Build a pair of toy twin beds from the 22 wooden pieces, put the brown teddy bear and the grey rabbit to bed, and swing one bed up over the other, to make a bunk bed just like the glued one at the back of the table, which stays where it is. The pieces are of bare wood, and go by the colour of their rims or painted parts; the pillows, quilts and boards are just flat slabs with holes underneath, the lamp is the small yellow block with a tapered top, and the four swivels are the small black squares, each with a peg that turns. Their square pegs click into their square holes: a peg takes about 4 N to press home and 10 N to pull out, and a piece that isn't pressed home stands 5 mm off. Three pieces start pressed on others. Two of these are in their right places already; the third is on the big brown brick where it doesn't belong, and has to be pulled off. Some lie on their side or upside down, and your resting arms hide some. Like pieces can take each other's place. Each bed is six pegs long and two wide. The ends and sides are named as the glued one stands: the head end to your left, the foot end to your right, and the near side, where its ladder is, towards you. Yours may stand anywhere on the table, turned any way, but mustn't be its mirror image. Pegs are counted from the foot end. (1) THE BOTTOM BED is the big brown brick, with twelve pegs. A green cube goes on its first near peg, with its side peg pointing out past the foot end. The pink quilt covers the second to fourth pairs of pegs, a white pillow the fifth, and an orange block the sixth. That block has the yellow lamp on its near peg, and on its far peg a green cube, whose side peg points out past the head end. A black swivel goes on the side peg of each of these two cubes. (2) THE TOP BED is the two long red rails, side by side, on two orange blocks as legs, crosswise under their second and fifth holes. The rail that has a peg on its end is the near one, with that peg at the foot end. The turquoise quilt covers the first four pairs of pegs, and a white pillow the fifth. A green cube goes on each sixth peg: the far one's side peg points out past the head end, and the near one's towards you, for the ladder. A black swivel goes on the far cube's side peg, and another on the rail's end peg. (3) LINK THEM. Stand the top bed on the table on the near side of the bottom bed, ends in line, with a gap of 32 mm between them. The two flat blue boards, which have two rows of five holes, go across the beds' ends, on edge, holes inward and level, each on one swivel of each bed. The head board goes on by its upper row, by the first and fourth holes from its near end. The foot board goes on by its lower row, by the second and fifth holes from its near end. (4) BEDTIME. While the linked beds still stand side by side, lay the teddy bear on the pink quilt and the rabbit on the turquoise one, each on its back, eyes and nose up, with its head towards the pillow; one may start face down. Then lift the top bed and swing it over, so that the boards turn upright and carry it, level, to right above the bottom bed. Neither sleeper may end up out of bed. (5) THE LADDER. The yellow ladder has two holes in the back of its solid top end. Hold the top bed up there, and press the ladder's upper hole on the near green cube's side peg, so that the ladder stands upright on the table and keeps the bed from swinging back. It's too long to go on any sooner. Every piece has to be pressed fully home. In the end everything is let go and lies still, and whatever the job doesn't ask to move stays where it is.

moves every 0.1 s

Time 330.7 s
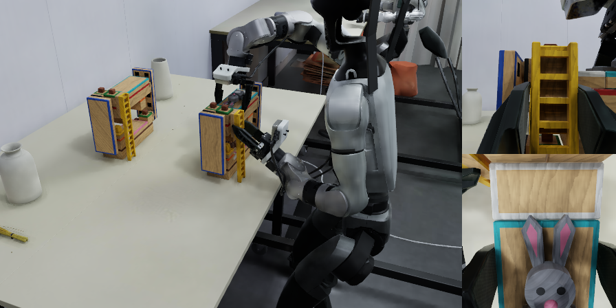C529 R498619521485594470409498541063e544571551 L501615501423445533539500592031e561636448

R512503488496496494490 L492506500
R511502489496496494490 L493506499498498498490
R511502489496497495490 L494506500498498498490
R511502490496497495490 L494506500498498498490
R511502489496496495490 L494506500498498498490
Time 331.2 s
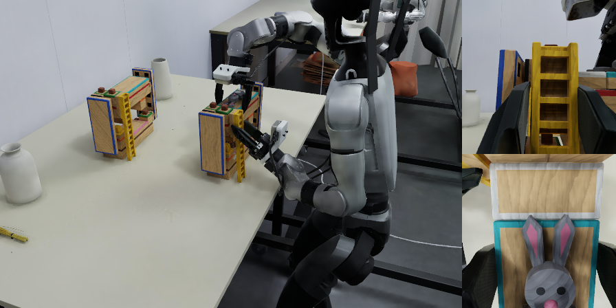C529 R498619521485594470409498542063e544571551 L501615501424444533540500592032e560637448

R504500496498498498490 L496504501498499499490
R497499502501500502490 L498501501499500500490
R498499501 L498501501
R498499501 L498502501
L498502501
L498502501
L498502501
L498502501
L498502501
L498502501
L498502501
L498502501
L498502501
L498502501
L498502501
R504501495498498498490 L496503501499499500490
R508502491497497495490 L493504500499499501490
R512503488496497493490 L492506500
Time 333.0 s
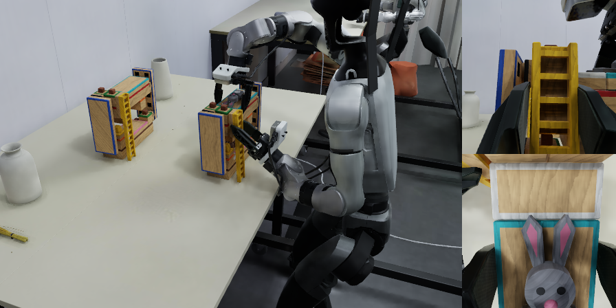C529 R498619521484594470409497541063e544571551 L500615501425443533540499592032e559637448

R515504485495496492490 L491507500498498499490
R515503485495496492490 L492507500497497498490
R515503486495495493490 L492507499497497498490
R514503486495495493490 L493506499497497498490
R514503486495495493490 L493506500497497498490
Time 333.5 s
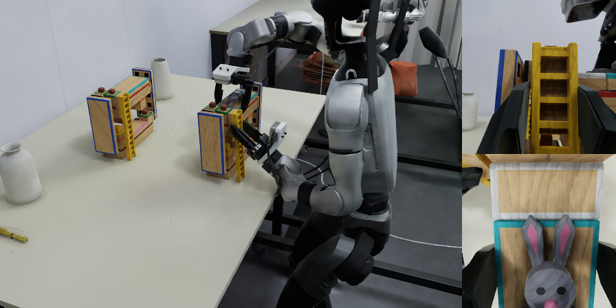C529 R498619521484594470409497542063e544571551 L500615501426442533541499591032e558637449

R506501494498498497490 L495504500498498499490
R498499502501500501490 L498501501499499500490
R498499501 L498501501
L498501501
L497502501
L497502501
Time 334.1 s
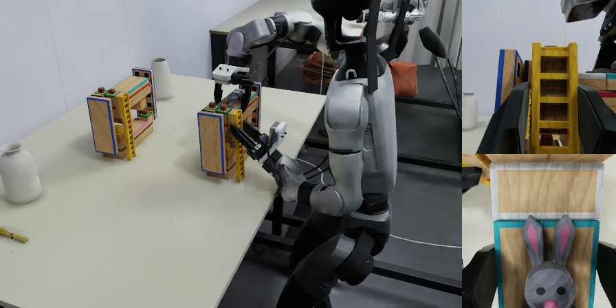C529 R498619521484594471409497541063e544571551 L500615501426442533541499591032e558637449

R501500499 L498502501
R501500499 L498502501
L498502501
L498502501
L498502501
L498502501
L498502501
L498502501
L498502501
R505501494498498497490 L495503500499499501490
R510503490496497495490 L493505500500498502490
R513504487495496493490 L491507500499497501490
R517504483494495491490 L490508499498496499490
R516504484495495492490 L490508499497496497490
